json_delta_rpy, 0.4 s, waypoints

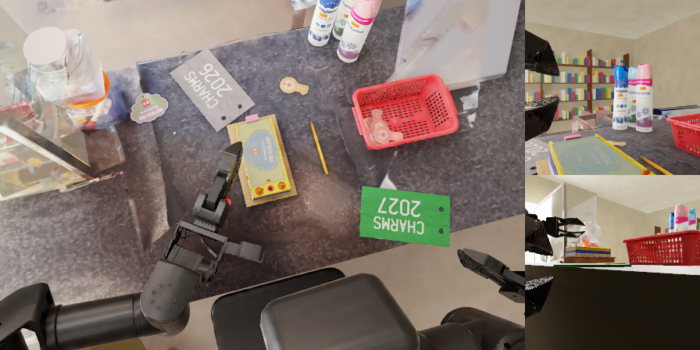R 108 -412 3, 73 69 -2, -1 -2 -100, 27. L 434 39 164, 82 -57 -2, -1 1 -100, 26. Camera 166 54 931, 25 -6 -97, -25 -97 0

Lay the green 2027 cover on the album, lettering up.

{"right": {"position": {"x": 28.5, "y": 28.7, "z": -1.4}, "rotation": {"roll": -0.1, "pitch": 0.5, "yaw": 0.4}, "grip": 0.27}, "left": {"position": {"x": 0.0, "y": 0.2, "z": -0.2}, "rotation": {"roll": 0.0, "pitch": 0.1, "yaw": 0.0}, "grip": 0.27}}
